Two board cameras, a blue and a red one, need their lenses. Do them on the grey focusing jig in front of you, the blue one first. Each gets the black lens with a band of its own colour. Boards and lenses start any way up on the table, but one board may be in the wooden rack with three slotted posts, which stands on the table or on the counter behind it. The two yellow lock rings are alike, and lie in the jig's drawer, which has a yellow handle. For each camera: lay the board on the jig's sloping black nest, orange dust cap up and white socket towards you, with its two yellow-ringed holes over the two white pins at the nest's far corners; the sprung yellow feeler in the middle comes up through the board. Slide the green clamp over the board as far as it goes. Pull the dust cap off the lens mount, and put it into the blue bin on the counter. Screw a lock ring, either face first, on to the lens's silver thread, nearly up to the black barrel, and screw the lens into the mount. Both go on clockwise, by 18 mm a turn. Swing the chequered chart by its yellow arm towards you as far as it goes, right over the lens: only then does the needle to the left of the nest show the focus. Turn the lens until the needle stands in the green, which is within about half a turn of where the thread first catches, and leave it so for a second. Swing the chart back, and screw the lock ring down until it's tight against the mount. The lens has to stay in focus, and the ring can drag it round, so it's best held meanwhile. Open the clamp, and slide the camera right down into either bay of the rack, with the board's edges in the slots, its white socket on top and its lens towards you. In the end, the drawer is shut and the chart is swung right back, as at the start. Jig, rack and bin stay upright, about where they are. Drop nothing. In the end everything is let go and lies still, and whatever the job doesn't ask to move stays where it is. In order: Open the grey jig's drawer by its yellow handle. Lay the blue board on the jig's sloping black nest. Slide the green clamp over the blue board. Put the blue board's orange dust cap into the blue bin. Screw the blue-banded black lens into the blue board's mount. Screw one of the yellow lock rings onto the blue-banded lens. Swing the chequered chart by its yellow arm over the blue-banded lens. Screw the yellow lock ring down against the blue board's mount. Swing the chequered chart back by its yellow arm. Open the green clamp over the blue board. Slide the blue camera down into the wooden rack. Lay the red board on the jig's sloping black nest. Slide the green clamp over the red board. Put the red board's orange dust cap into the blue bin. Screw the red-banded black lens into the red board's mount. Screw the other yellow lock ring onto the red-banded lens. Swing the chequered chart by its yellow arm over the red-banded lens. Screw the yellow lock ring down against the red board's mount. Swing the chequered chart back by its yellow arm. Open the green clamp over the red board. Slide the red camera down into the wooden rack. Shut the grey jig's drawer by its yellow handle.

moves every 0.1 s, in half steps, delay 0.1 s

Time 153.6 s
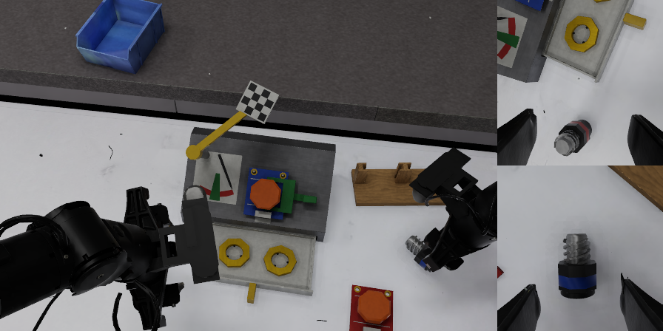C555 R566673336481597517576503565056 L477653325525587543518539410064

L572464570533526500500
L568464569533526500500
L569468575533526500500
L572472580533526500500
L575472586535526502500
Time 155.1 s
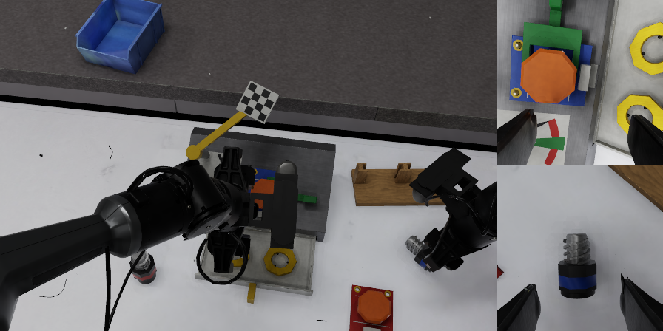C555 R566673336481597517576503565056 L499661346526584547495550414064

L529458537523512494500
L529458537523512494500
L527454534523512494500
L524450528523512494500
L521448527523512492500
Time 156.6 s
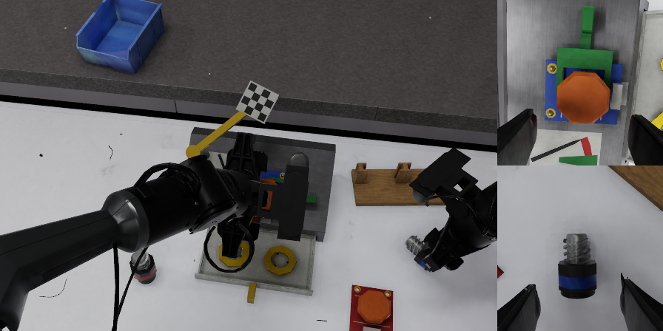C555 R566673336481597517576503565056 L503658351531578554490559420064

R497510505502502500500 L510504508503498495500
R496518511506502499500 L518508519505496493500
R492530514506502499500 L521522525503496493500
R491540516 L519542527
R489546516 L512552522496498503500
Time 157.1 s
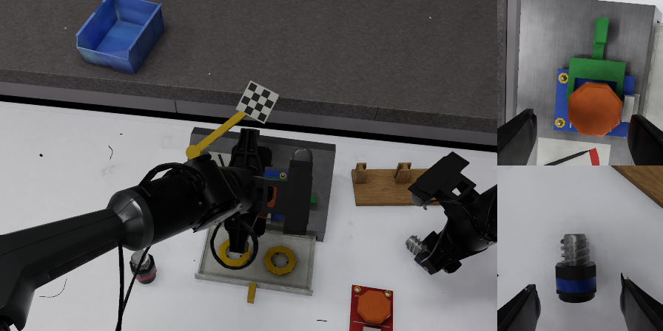C555 R566676337482597518577502564056 L506658353533576556493561421064

R488548514500500500500 L507552517495498505500
R490542510 L502534512
R491536506498500500500 L501520506
R493522505 L500510502
R495510505 L500508502
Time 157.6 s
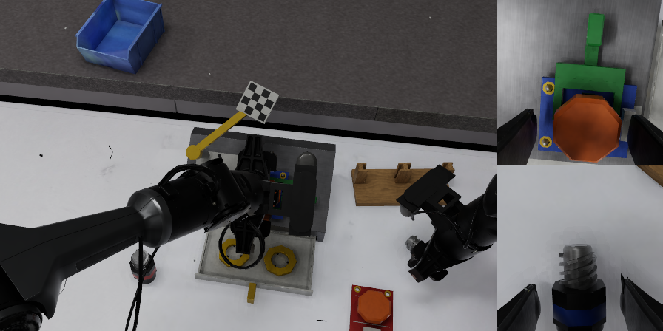C555 R565684337482597517577503564056 L507664356532577555493560420064

R495502507 L498510500
R495500507 L498510500
R495500507 L498508500500498500460
R495500507 L498506500500498500460
R497500505 L498504500500498500460
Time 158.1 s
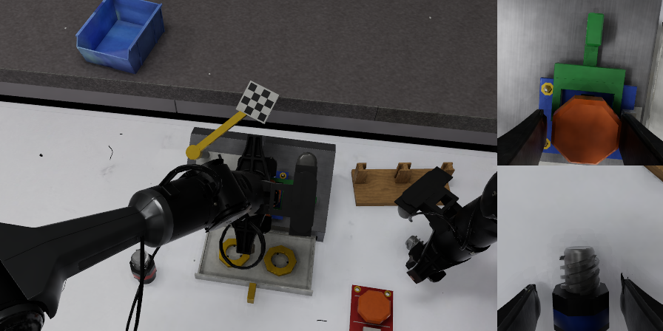C555 R565685338482597517577504564056 L507665356531577555493560420047

R499498504 L498502500500500500460
L498502500500502500460
L498502500500502500460
hold
hold
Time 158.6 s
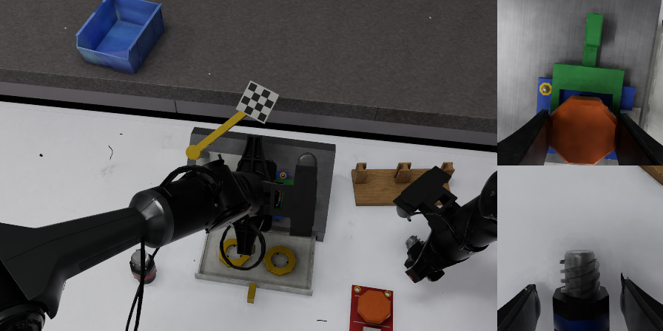C555 R564685338482597517577503564056 L507665356531577555494559420044

hold
hold
L499498492498498502490
L497494484
L496488480
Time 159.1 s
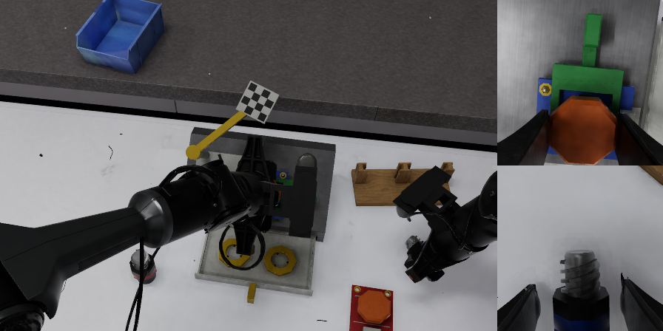C555 R564685338482597517577503564056 L508665356532577555493560420044

L496482476
L496478476
L496478476
L496478478
L498478480
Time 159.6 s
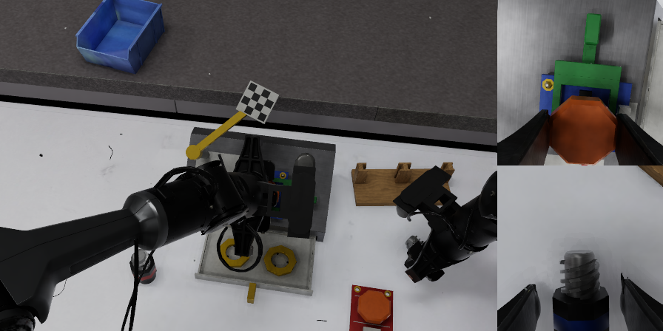C555 R564685338482597517577503564056 L507663355532577555494560420044

L502476479500500500490
L505476481
L505482483
L505486485
L505488485
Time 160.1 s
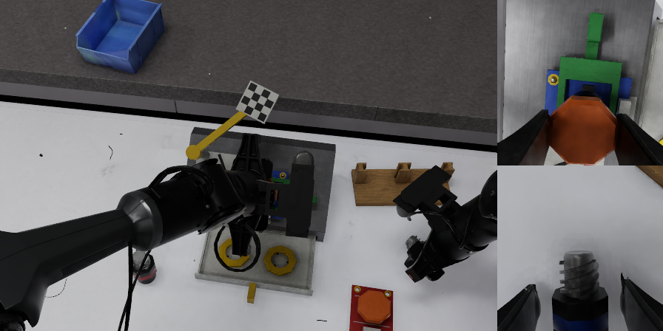C555 R564685338482597517577503564056 L506661354531577556494560420044

L505490485
L505490485
L504492489
L501496494
hold
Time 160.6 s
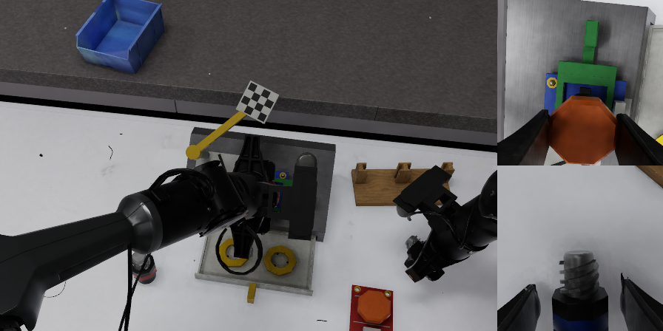C555 R564685338482597517577503564056 L507659352531577555493560420044

hold
hold
hold
R500502500500500500460 L487492496496496501490
R500500500500500500460 L474484491492490501490
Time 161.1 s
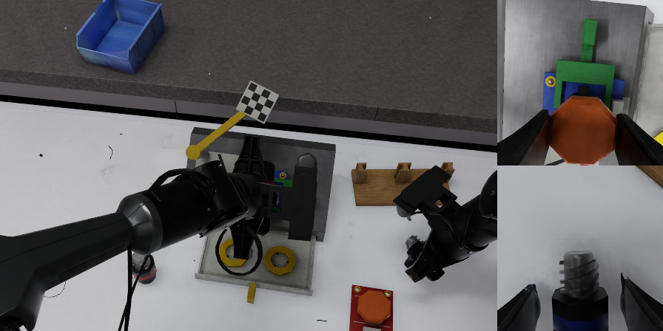C555 R564685338482597517577503564049 L506659352531578555494560420044

R500500500500500500460 L462462483490486500490
R500500500500500500468 L456444480491484498490
R500500500500500500467 L460446483493486495490
R500500500500500500467 L460444483493486493490
L458442483492486491490
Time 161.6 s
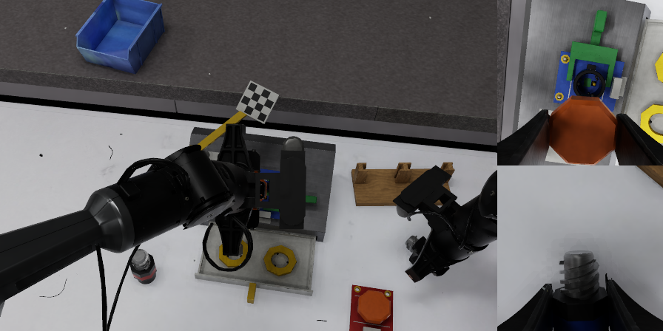C555 R564685338482597517577503564034 L502650348529579554500557418044

L454438482492484491490
L465458488495488493490
R499488496498500500490 L465458498494486489490
R499476492496500501490 L461454509495482485490
R498472490 L459454512495480483490
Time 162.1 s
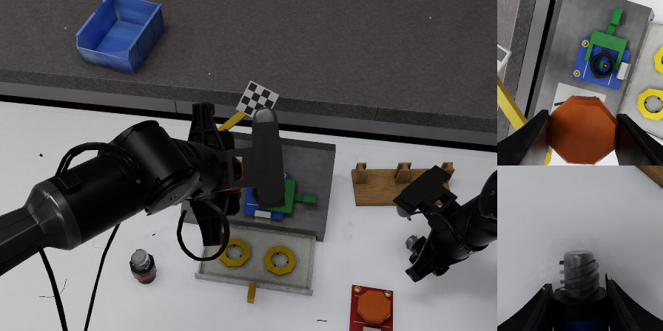C555 R564685338482597517577503564034 L495636345530578555511554417044

R501462496 L460450528496476476490
R503454504504498497490 L459450542495474472490
R505458505506498497490 L467462543496478478490
R505470503506498497490 L467472553496476476490
R504480499 L464476566495474474490
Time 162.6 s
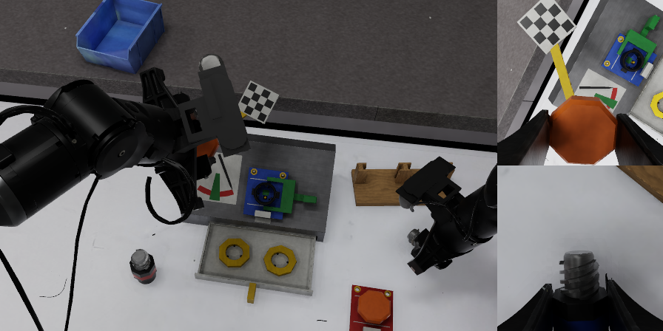C555 R564680338481597517577504563034 L485624350532575558534548419044

R504484499 L471482560496478476490
R504486499 L466484567498476476490
R504486499 L463490574496474476490
R504486499 L470496569496478478490
R504488499 L465494574498476476490
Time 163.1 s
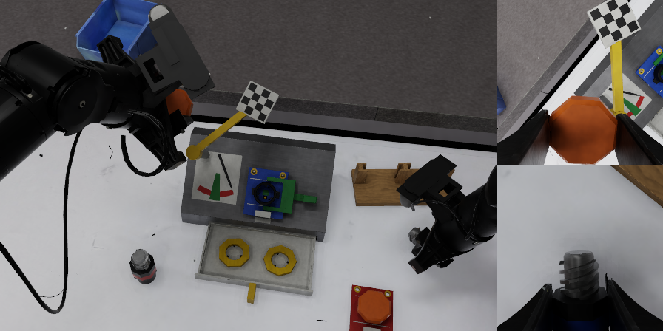C555 R564679338481597517577504563034 L477618360532572562554540426044

R502494500 L459492575499476474490
L460490571499476474490
L455484574503476473490
L451480574505476473490
L453480572505476473490
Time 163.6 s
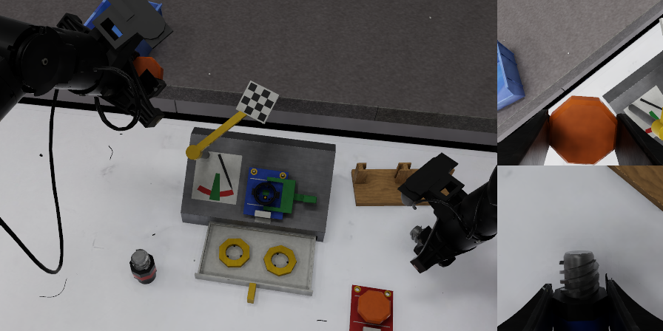C555 R564678338482597518577503564034 L468616370532569565568531434044

L447476573507476472490
L445474575507476472490
L443472576509476472490
L444476582511476471490
L445480586513476471490
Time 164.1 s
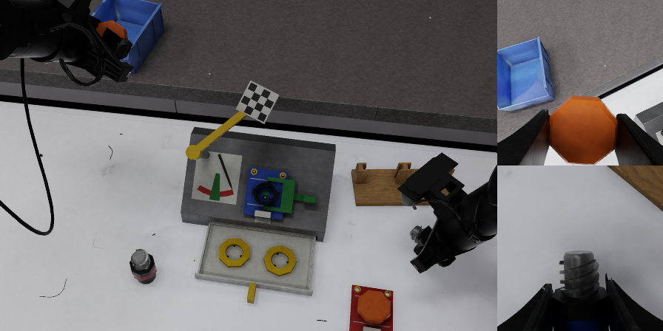C555 R564678338482597518577503564034 L456611381530563571582521446044

L444482590513476473490
L453496594514478475490
L459508597514480477490
L467514596512482479490
L475526592510484480490
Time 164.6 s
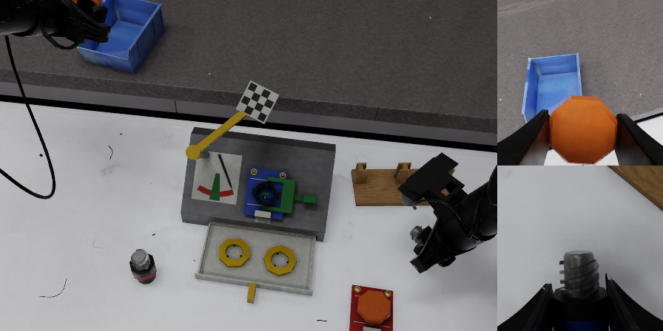C555 R564678338482597518577503564034 L445612397527556578591511460044

L482534587511484482490
L482538587511486484490
L486522566512488486490
L484520558510490488490
L483516552510490488490
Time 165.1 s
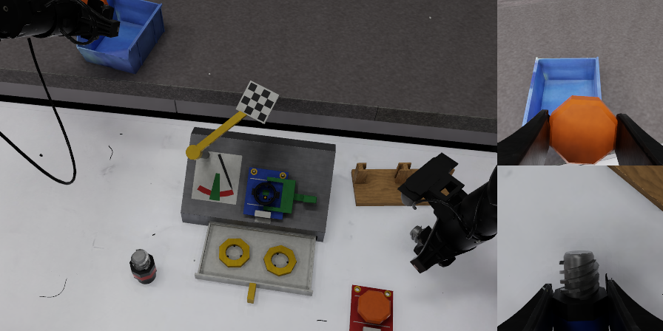C555 R564678338482597518577503564034 L443623410525555580594506466044

L483514550510490488490
L484512546510490488490
L486498535510492490490
L487492529511492492490
L488488525511492492490
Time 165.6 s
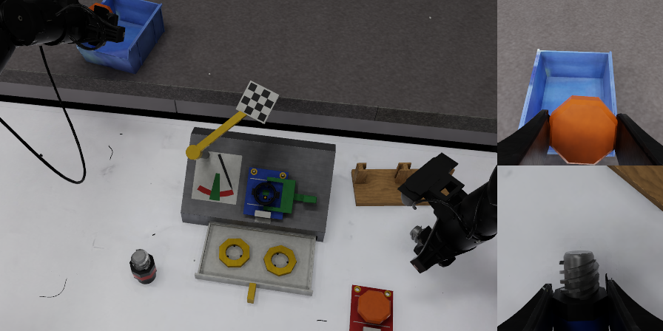C555 R564678338482597518577503564034 L442632416525555580595502469044

L488488525511494492490
L486488523511494494490
L486488523511494494490
L486486523511494494490
L488486523509494494490
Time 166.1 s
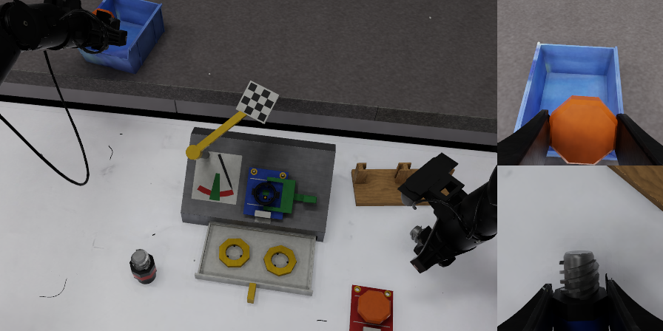C555 R564678338482597518577503564034 L441636418524556579596501470044

L488482521511494494490
L487476519511494494490
L488472514511496496490
L488470514511496496490
L488470514511494496490
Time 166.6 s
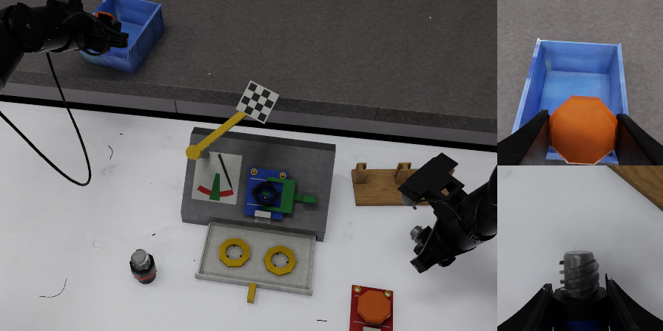C555 R564678338482597518577503564034 L441638419524556579596501471044

L488470514511494494490
L490474512509496494490
L491482508507498497490
L496490503
L500496500
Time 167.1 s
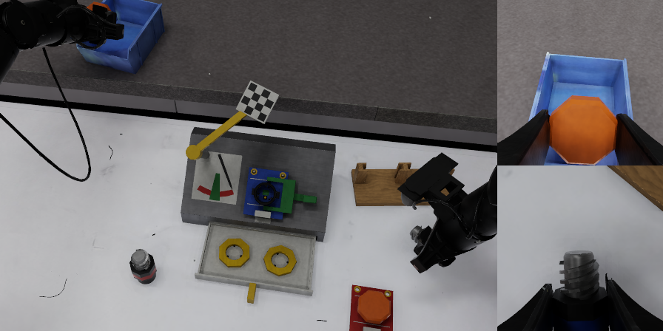C555 R564678338482597518577503564034 L440635421524552582596499473044

hold
hold
hold
hold
hold
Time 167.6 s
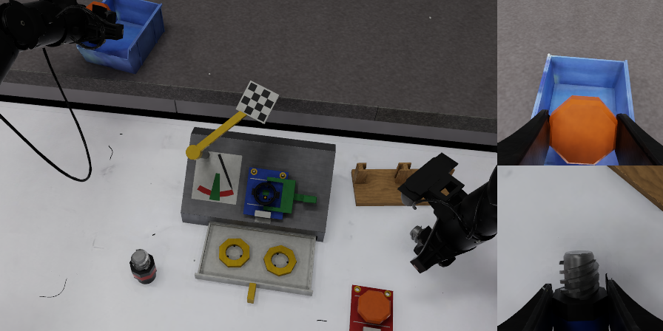C555 R564678338482597518577503564034 L439635421523552582596500473044

L500496500
L500496500
L500494500
L500496500
L504500509
L507504517504502497490
L509524525
L507552527500504498490
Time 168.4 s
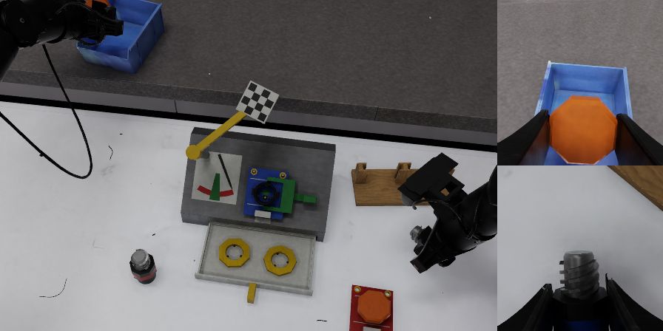C555 R564678338482597518577503564034 L440634422524550583596500472044

L507568525
L506566521
L505544513
L504538509
L503536507
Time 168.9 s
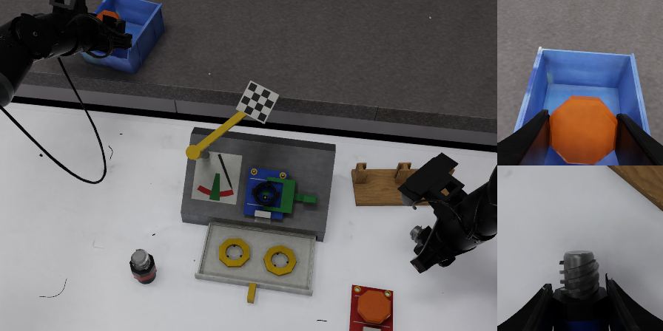C555 R564678338482597518577503564034 L441643426526549583596499471044

L503540506
L503540504496500501490
L502538502494502503490
L504534501494502503490
L504534499494502503490
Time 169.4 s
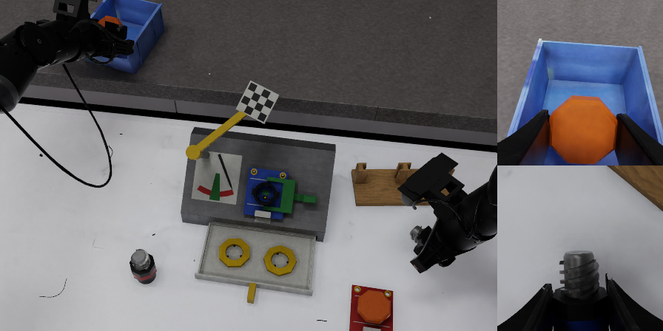C555 R564678338482597518577503564034 L441647427525549583596499471044

L504532499494502503490
L504530499494502503490
L504528499
L504522499
L504518499496502503514
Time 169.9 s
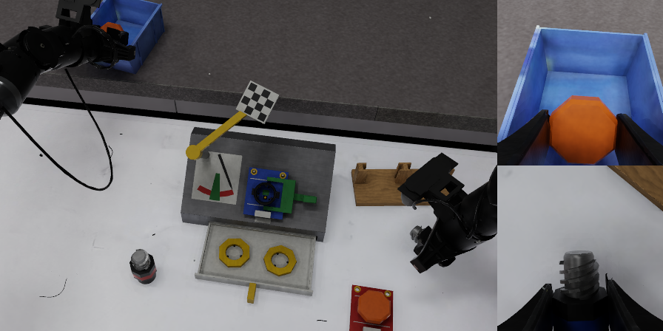C555 R564678338482597518577503564034 L441651427525551582596499471044

L504514499498502502506
L504514499498502500505
L506514499
L506514499
L504512497
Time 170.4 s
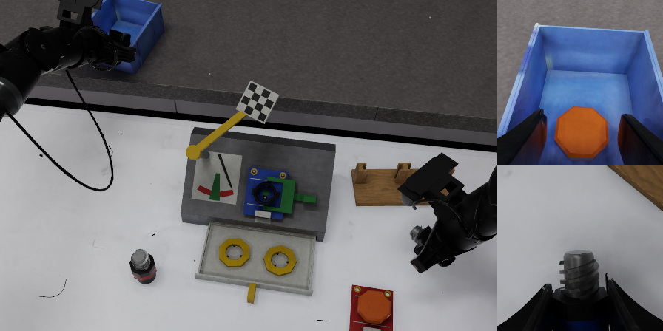C555 R564678338482597518577503564034 L441651427525551582596500470050

L504506497
L504502497
hold
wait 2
R502500500492540510490 L501490494496502503500
R502498500485582519490 L498478490493502507500
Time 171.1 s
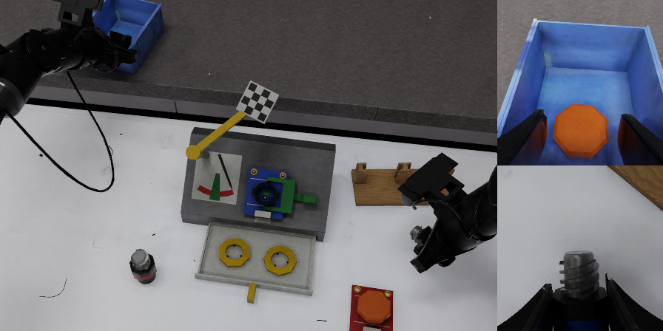C555 R564678338482597518578503562034 L441652427526551582596500470050

R504498501481614528490 L498460490495502505500
R504500501479624530490 L499442492496502503500
R504500499479624530490 L496430489502500498500
R504498501479626530490 L490422481503498495500
R505498503481626530490 L494428471
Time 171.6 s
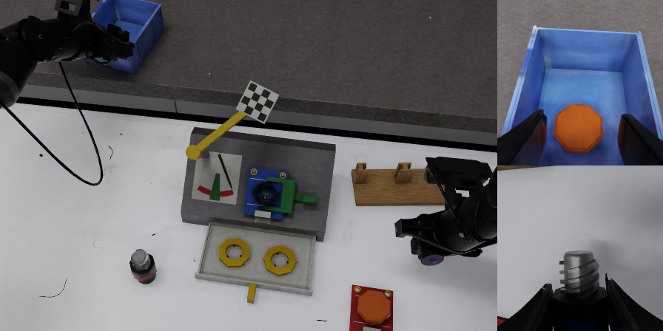C555 R563678339480596518597522491034 L441647425526555580595500469050

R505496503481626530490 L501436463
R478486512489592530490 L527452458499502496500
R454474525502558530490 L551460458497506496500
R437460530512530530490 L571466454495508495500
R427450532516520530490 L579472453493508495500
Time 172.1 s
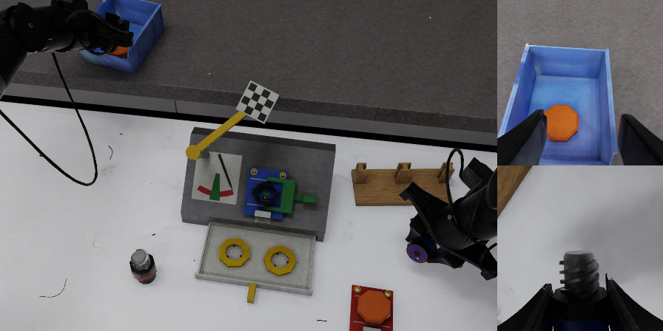C555 R559676340476595522565533431034 L446637418528555579595498468050

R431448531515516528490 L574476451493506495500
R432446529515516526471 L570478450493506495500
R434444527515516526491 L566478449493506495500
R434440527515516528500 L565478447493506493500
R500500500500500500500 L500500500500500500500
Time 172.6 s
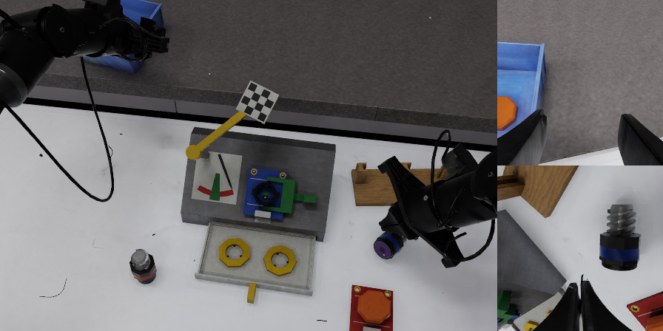C555 R545665345463587532551548429000 L461632408534557575593492463050

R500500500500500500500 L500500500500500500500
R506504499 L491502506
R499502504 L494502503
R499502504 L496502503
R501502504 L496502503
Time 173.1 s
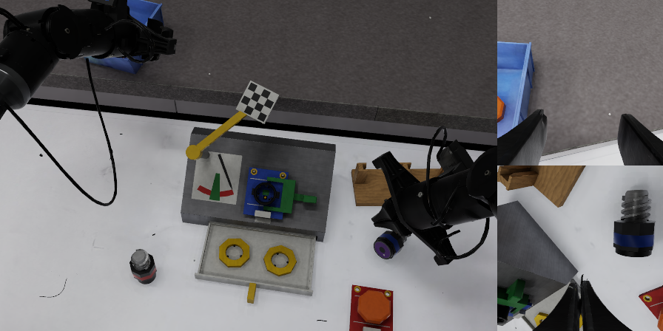C555 R543664345462586533550549429000 L463631407535557574592492462050

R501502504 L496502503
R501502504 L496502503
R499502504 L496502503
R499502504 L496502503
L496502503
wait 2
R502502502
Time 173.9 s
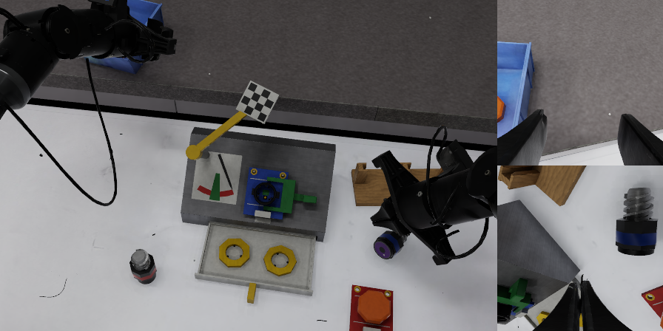C555 R543664345462586533550550429000 L463631407535557574592492462050

R502502502500500500540
R502502502500500500540
R502502502500500500534
R502500502500500500514
hold
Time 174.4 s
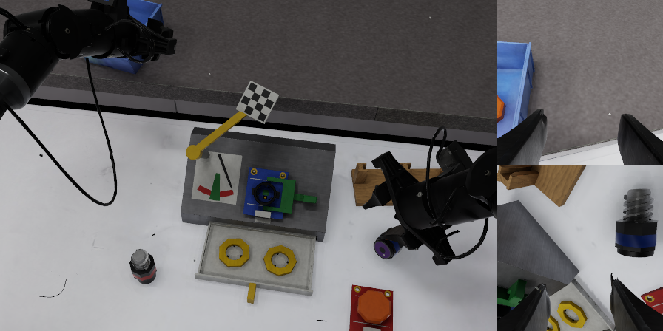C555 R543664345461586533550550429043 L463631407535557574592492463050

hold
hold
hold
R508512490493496485512
R516524479486494470512
R522534476480494457507
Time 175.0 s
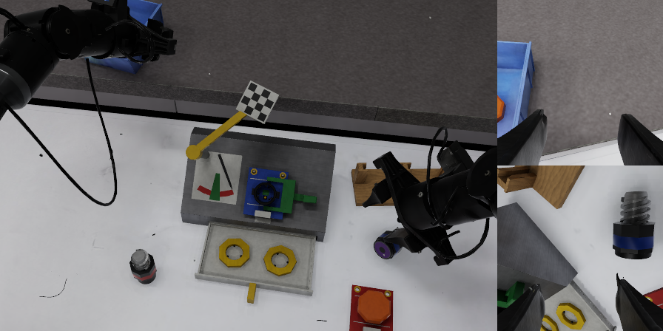C555 R544665345464588532551547428052 L463631407535557574592492463050

R522536476477494451500
R515524485483496465500
R521518492487500464500
R526514495491502461500
R526510497493500465500
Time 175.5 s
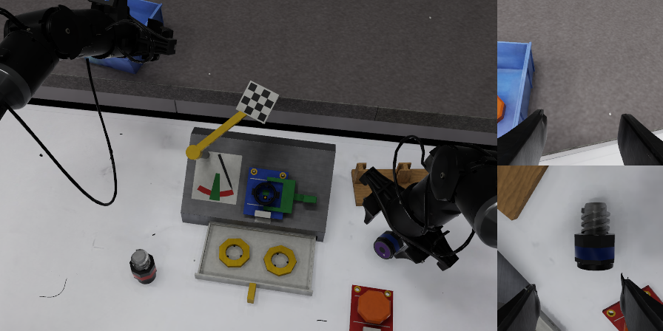C555 R547671341486597521562525426056 L463631407535557574592492463050

R527504501496500466500
R527500505498502466500
R528498507499502464500
R520498510502504467500
R512498512503506471500
